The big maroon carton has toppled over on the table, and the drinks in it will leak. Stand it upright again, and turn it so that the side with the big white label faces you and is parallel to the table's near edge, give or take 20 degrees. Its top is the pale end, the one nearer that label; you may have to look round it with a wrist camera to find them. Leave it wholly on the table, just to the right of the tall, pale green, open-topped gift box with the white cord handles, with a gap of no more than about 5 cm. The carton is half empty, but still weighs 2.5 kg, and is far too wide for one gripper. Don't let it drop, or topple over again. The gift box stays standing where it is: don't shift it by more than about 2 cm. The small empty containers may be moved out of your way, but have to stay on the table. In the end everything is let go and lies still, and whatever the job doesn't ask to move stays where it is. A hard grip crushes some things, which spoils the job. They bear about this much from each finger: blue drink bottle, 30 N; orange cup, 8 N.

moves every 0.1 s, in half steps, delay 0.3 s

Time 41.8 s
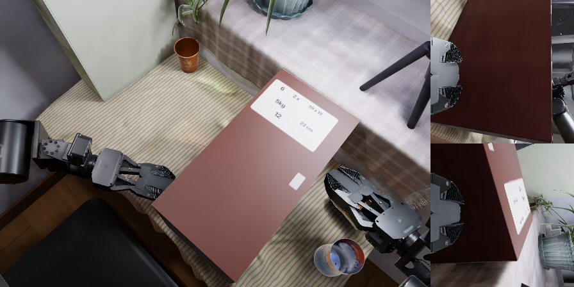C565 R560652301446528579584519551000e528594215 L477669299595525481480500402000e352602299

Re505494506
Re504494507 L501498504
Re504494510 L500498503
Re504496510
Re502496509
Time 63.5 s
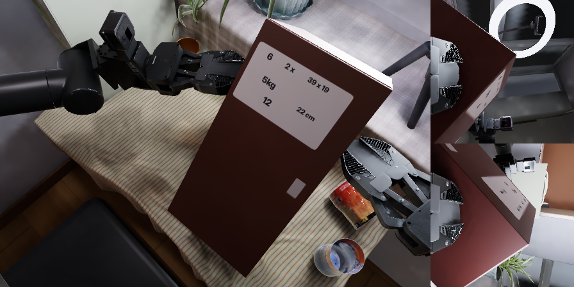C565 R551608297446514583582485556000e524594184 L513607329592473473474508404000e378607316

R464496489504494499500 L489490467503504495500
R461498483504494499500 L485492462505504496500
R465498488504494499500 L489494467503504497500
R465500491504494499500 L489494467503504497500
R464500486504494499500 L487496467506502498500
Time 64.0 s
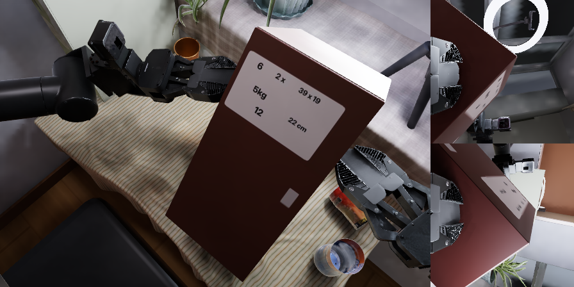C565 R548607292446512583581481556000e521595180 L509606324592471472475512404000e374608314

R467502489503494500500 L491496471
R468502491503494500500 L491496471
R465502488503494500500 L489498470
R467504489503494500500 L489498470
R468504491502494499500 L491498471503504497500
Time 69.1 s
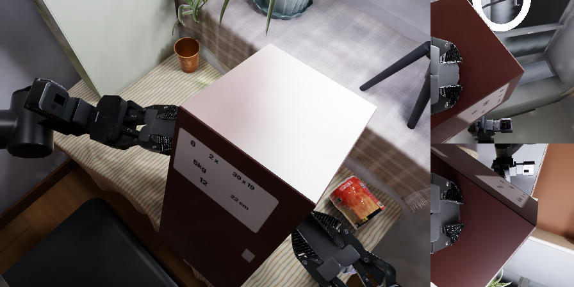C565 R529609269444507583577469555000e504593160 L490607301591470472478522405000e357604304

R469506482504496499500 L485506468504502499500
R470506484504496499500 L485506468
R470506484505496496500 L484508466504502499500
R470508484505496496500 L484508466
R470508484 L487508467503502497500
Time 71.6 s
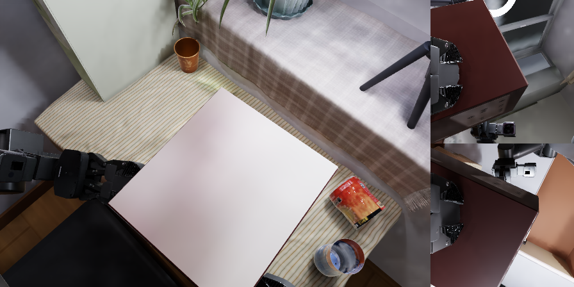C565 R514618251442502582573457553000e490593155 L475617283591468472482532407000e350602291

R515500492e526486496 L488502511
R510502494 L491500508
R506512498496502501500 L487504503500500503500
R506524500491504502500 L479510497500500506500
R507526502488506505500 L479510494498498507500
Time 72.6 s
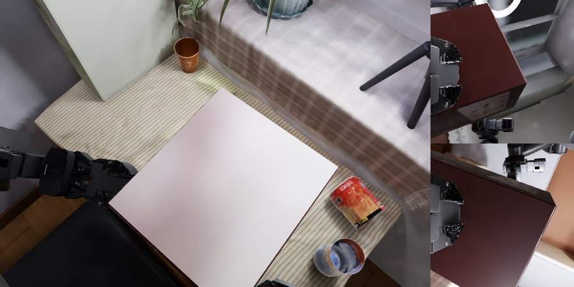C565 R519625249445509583576464554000e494591153 L468619284592472473481529406000e345598291

R506522500490504504500 L482510495498498504500
R507526502487504503500 L480510496498498504500
R506528500486504505500 L476512494498498507500
R506528500487504503500 L478512496498498507500
R504522502489504502500 L482510495
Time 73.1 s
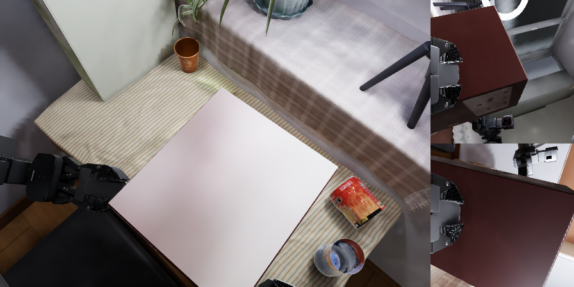C565 R520632249448517584579473555000e494589152 L463622282594476476482527405000e341595290

R503522503489504502500 L482508495498498504500
R501526504487504503500 L479510494497496505500
R501528504487506503500 L478512493498498507500
R501526504488504505500 L479510494498498507500
R500522503490504504500 L482508497
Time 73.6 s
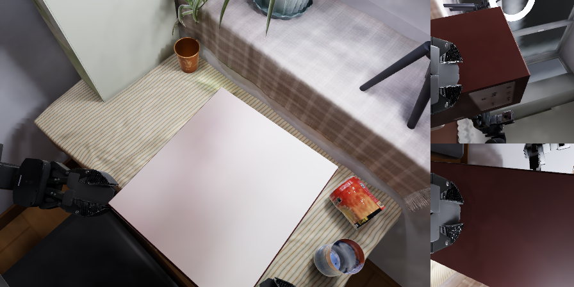C565 R521639250451525583582481554000e495588151 L458624281596480479484524404000e337591288

R501520504490504504500 L483508496498498504500
R498518504490502504500 L485510498
R498518504491502502500 L485508495498498504500
R498516504493502501500 L487508498
R498514501493502501500 L489506496498500504500
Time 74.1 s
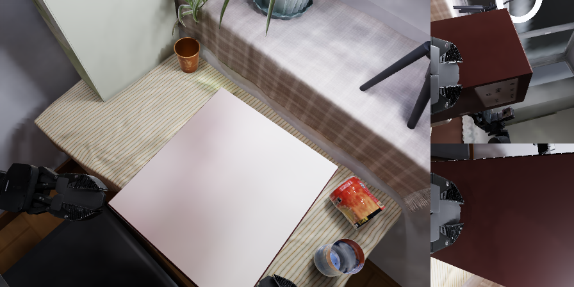C565 R522645251453532583585489552000e495587150 L453626280597483481484521404000e334588287

R500512503494502502500 L490506498
R500512503494502502500 L490504498500498503500
R500512503494502502500 L490504498
R500510503496502501500 L492504497500500503500
R498506501 L494504500
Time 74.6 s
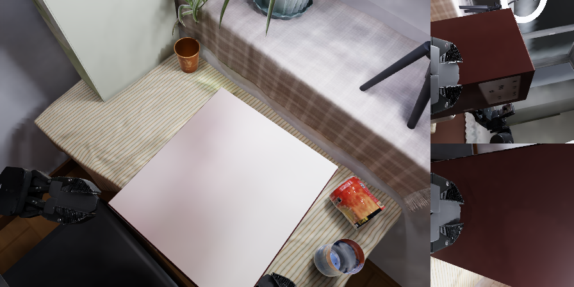C565 R522649252455536582586493551000e495586150 L450628280597486482485520403000e333586286

R498506501496500501500 L494504500498500501500
R500508503 L494504500
R500508503496502501500 L493504498500498503500
R500510503 L492504497
R498510501496502501500 L492504497498500501500
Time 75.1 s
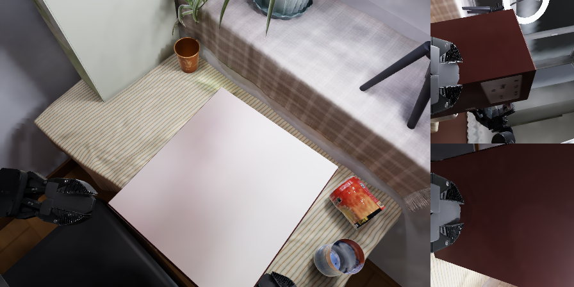C565 R522651252455539581587496550000e496586150 L449628279598487483485519403000e332585285

R500510503494502502500 L493504498497500503500
R500510503494502502500 L493504498
R498510501 L492504497500498503500
R498506501497500500500 L493504498
R501504502 L496502498
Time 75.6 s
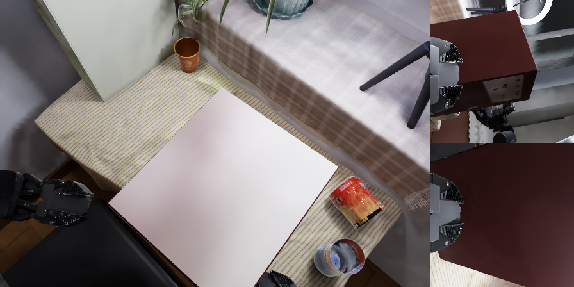C565 R522653253456541580588499548000e496586150 L447629279598489483485517403000e331584285

hold
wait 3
R497500503
R495500504
R492496507
R489496509
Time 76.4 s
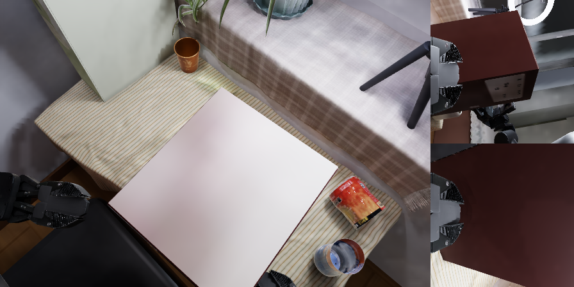C565 R522654253457542580588500548000e496586150 L446630279598490484486517402000e331583284

R486496512
R485498510
R486498512
R485498513
R483496517
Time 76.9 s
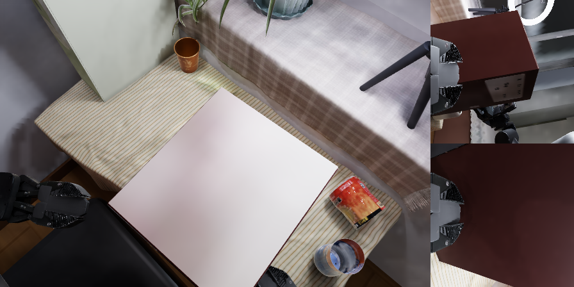C565 R520653255457543579588499548000e496586150 L446630279598490484486517402000e331583284

R482496521
R479494524
R477492525
R477492525
R478492527
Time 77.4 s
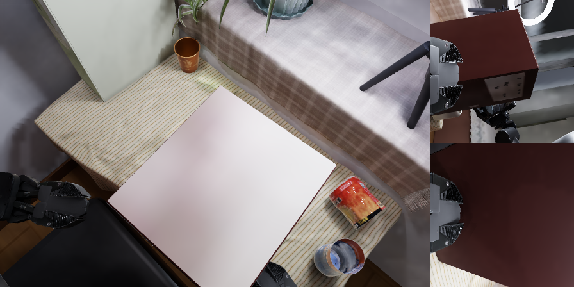C565 R519654258458544579588500547000e496586150 L446630279598490484486517402000e331583284

R478490527
R480490526
R480490526
R478490527
R478490527
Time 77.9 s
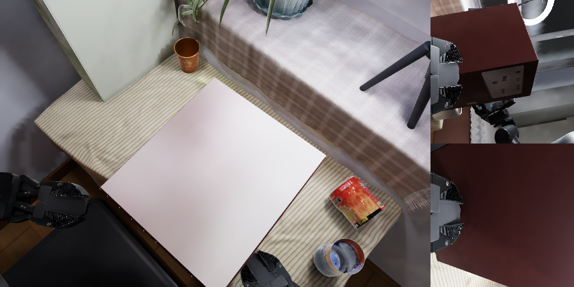C565 R517654262458544579588500547000e496588152 L446630279598490484486517402000e331583284

R477490525
R477490525
R478490527
R478490527
R478488527
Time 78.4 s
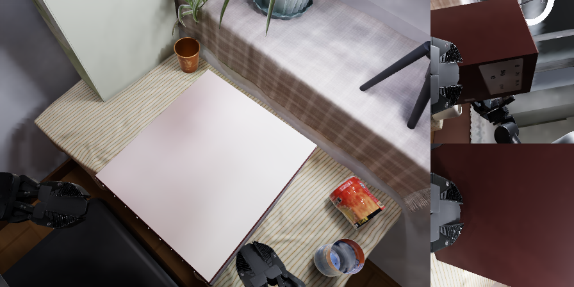C565 R515654266458544579588500547000e496589153 L446630279598490484486517402000e331583284

R477488525
R477490525
R479490524
R479490524
R479490524
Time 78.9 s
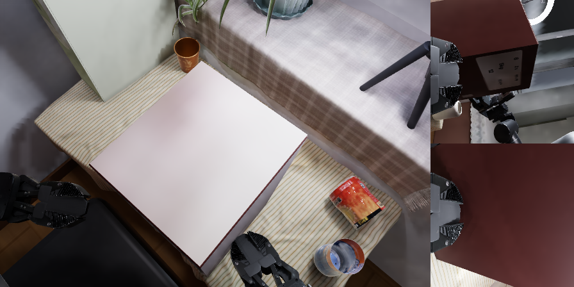C565 R513654271458544579588500547000e496591154 L446630279598490484486517402000e331583284

R477490525
R477490525
R477490525
R477490525
R477492525
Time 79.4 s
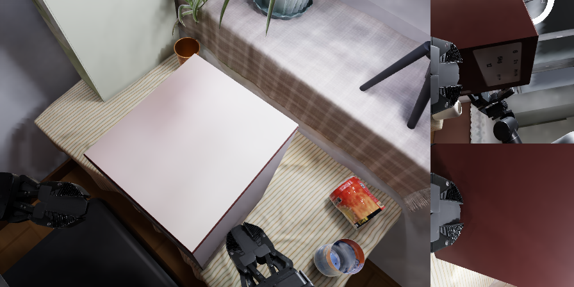C565 R510654275458544579588500547000e496593156 L446630279598490484486517402000e331583284

R477490525
R476490524
R476490524
R476490524
R476490524
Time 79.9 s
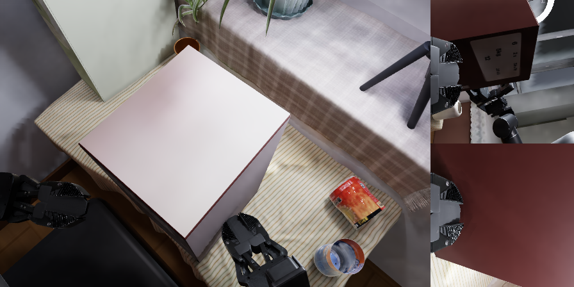C565 R509654279458544579588499547000e496594158 L446630279598490484486517402000e331583284

R474490525
R476490524
R476490524
R476492524
R476492524
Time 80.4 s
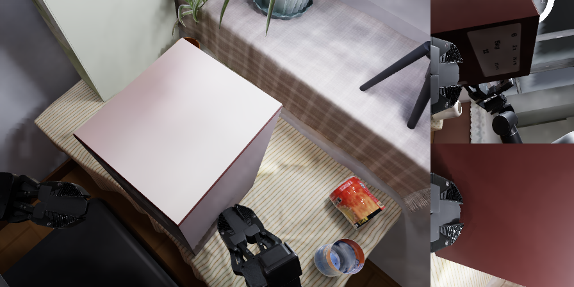C565 R507654284458544579588499547000e496596160 L446630279598490484486517402000e331583284

R473490524
R473490524
R473490524
R476490524
R476490524
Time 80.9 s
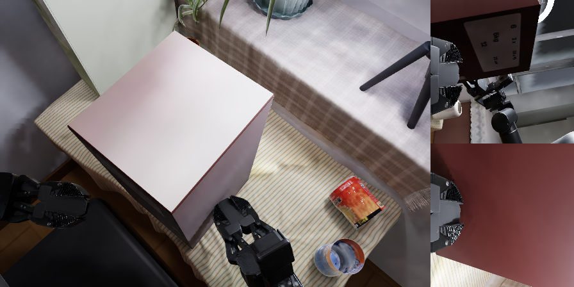C565 R505654288458544579588499547000e496598163 L446630279598490484486517402000e331583284

R476490524503500503500
R474490522
R474490522
R473490524
R473490524
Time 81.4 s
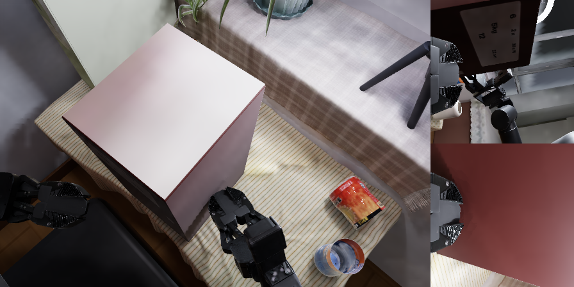C565 R503654292459545580589499546000e496600165 L446630279598490484486517402000e331583284

R473490524
R473490524
R473490524
R473490524
R473490524
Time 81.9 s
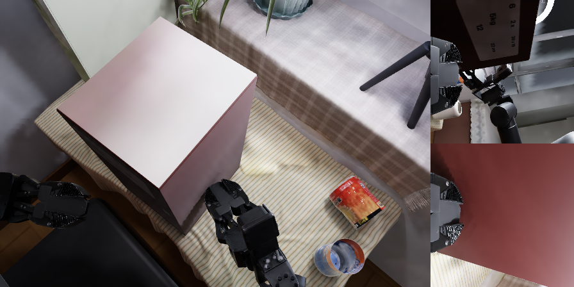C565 R500654297459545580589499546000e496602169 L446630279598490484486517402000e331583284

R473490524
R473490524
R473490524
R472490522
R472492522
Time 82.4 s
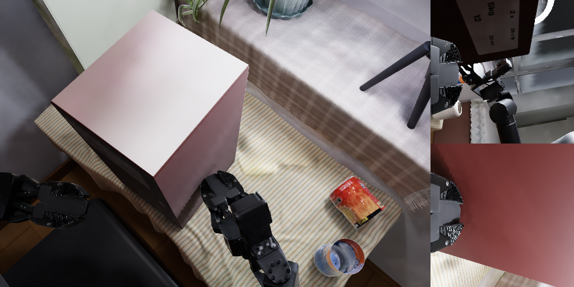C565 R498654301459545580589499546000e495604171 L446630279598490484486517402000e331583284

R473492521
R473490521
R500500500500500500500
R500500500
hold
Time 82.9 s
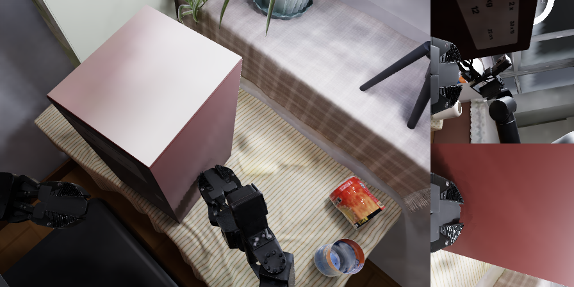C565 R497654304459545580589499546000e495605173 L446630279598490484486517402000e331583284

R495498504
hold
hold
L507508505497496503500
L512518511494492505500
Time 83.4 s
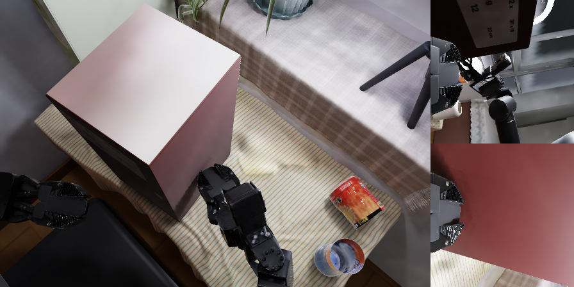C565 R497654304459545580589499546000e495605174 L446630279598490485487517402000e331583284

L516522512494492505500
L511512509498496504500
L511512509498494504500
L513516512495492504500
L515522514494490505500
L516522515495490507500
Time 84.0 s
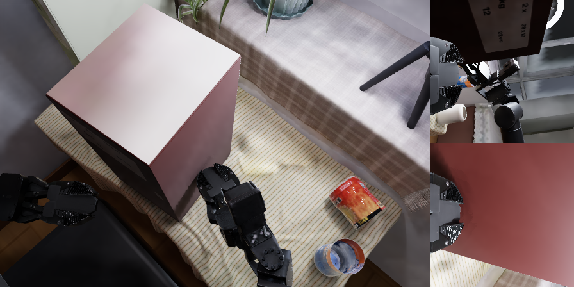C565 R497654304459545580589499546000e495605174 L449634281599494491492513401000e332585282

L516520512495490507500
L516518512494490505500
L516518512494490505500
L518520514494492505500
L518518514494492505500
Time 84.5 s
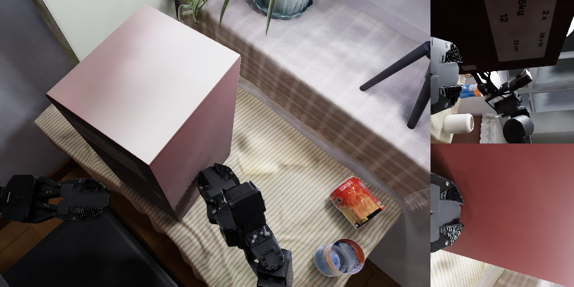C565 R497654304459545580589499546000e495605174 L453640284600499499500509400000e333586279

L518520514494490505500
L516518512494490505500
L516518512495490507500
L516518515495490507500
L515518514494492505500
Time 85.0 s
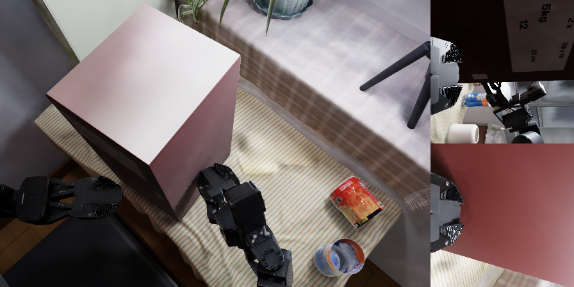C565 R497654304459545580589499546000e495605174 L457646288599506509509503400000e335588275

L516520512494492505500
L512510508497494503500
R502500499 L508500506
R503500497 L507498508
R502500499 L508498509
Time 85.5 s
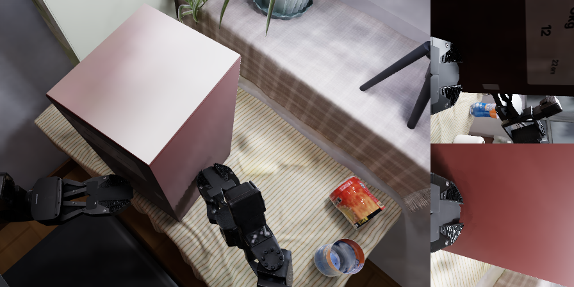C565 R497654304459545580589499546000e495605174 L460650291598511515515500401000e337590272

L509498511
R494500500 L508496512
R490496501 L506494513
R486496505 L505494517
R484496509 L503492519
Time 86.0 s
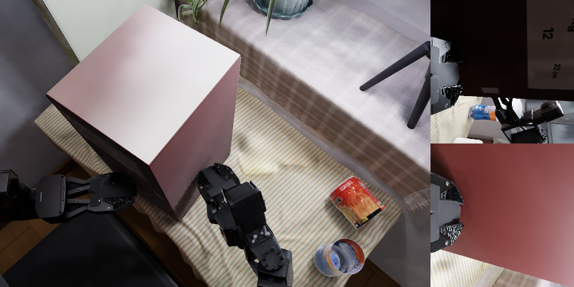C565 R497654304460545580589499546000e495606174 L461650292598511515515500401000e337590273

R484496512 L500492524502494499500
R482496516 L498494528502492499500
R480496517 L497494530500492500500
R479498516 L497494530500494500500
R479498516 L495492528500494500500
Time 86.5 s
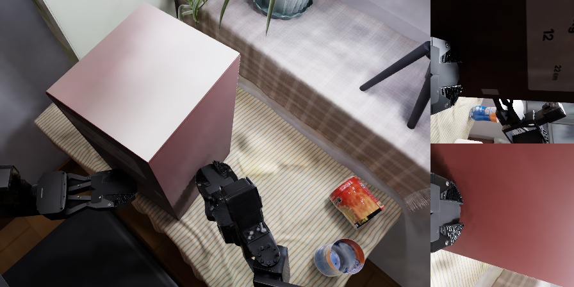C565 R496654306461546580589498545000e495606175 L461650294598512516516500401000e337590273

R479498516 L495492528503494500500
R479498516 L495492528503492500500
R481498514 L497494527500494500500
R482500516 L497494527500494500500
R480500517 L497494527502494499500
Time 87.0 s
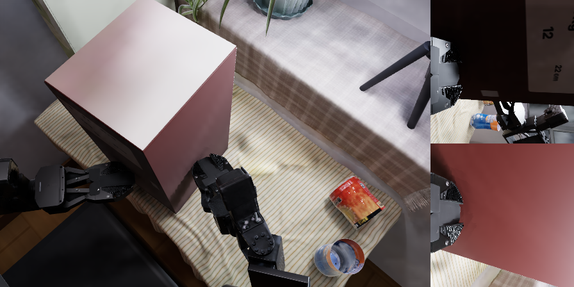C565 R494653310461545580589498545000e494608178 L459650299597513520520500402000e336589274

R479500516 L495494528500494500500
R479500513 L495494528500494500500
R479498516 L497492527500494500500
R479498516500500503500 L495494528500492500500
R479498516 L495492528502492499500
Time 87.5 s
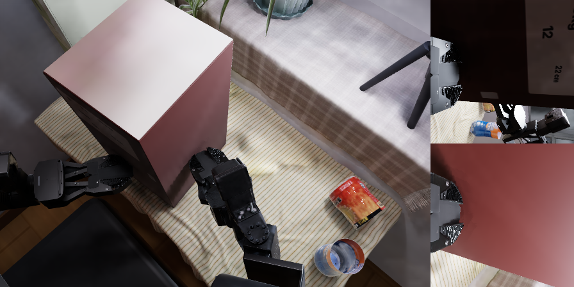C565 R493653313461545580589498545000e494609181 L457650303596515523523499403000e335588274

R478498514 L497492527503494500500
R479498516 L497494527501494502500
R479498516 L496494525500494500500
R479498516 L494492527502494499500
R479498516 L495492528502494499500
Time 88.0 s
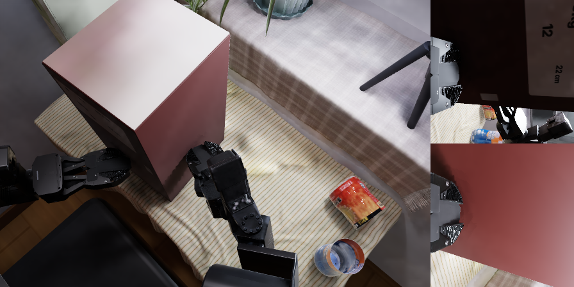C565 R492653317462546580590498544000e493610184 L456650307595516527527500404000e335587274

R479498516 L497494527500494500500
R478498517 L497494527500494500500
R476498515 L494492527500494500500
R476498515 L494492527500494500500
R478500514 L496492525502494499500
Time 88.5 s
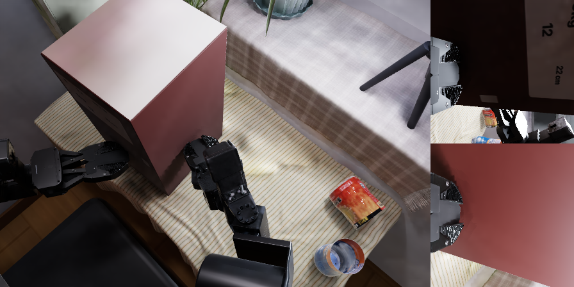C565 R490653321462546580590498544000e493611187 L455650311594517530531499405000e334586274

R479500516 L496492525503494500500
R478498517 L497494527501494502500
R478498514 L496494525500494500500
R478498514 L496492525502494499500
R476498515500500503500 L496492525502494499500
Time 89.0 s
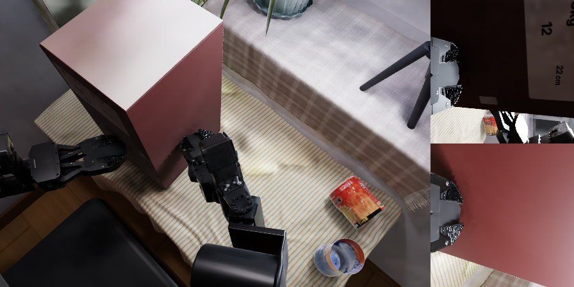C565 R488653324462545580590498544000e492612190 L453650315592519534535500406000e333586274

R478498517 L497494527500494500500
R476498515e512500511 L496494525500494500500
R476498515e515498511 L496492525500494500500
R475498514 L496494525500494500500
R476498515 L496492525502494499500
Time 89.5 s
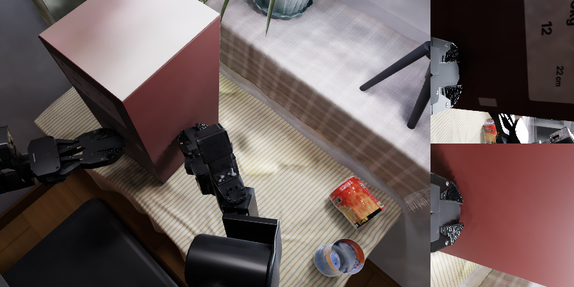C565 R487653328463545581591499542000e492613193 L451650320591520538538500408000e333585274

R476498515 L496492525503494500500
R476498515 L497494524501494502500
R478498514 L497494524
R476498515e511498512 L496492522500494500500
R476498515e513498512 L496492522500494500500
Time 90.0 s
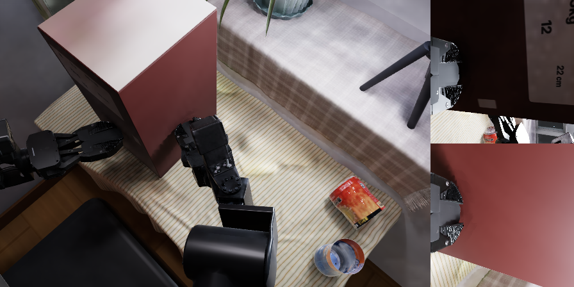C565 R485653331463546581590498543000e494613196 L450650324589521541542500409000e333585274

R476498513 L496492522
R476498513 L497494524502496499500
R476500515 L497494524502494499500
R476498515 L496494525500494500500
R480498510 L497494518
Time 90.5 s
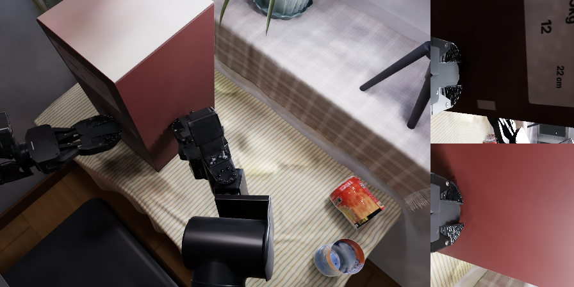C565 R484653335463546581590498543000e495613199 L448650328587522544545500411000e332584274

R478498508e514496507 L499492517502496499500
R478498511e515496508 L497492518
R480498507 L500494516500496500500
R480498507501498502500 L500494516
R480498510 L499492517
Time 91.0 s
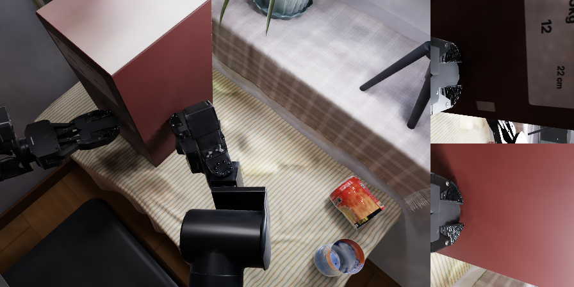C565 R482653338463546581590498543000e496613202 L447650331585523547548500413000e332584275

R478498511 L497494518502496499500
R481498506e511496506 L501494513
R481498506e515496505 L499494511
R481498506 L501494513501498502500
R481498509 L500494516
